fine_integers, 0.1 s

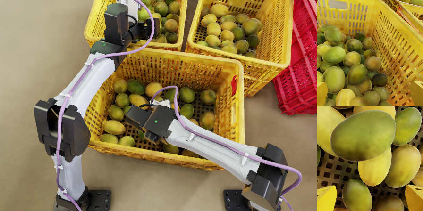R 246 -9 114, 28 -22 -93, 16 -95 28, 72. L 619 86 255, 86 -41 -31, -35 -91 23, 86. Camera 85 36 753, 36 -1 -93, 0 -100 0
24613,-909,11369,28452,2906,3854,7160,61893,8594,25486,22518,-2298,15508,8638

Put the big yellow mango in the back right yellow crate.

24488,-1397,11545,28191,2934,3797,7146,61893,8594,25486,22518,-2298,15508,8712
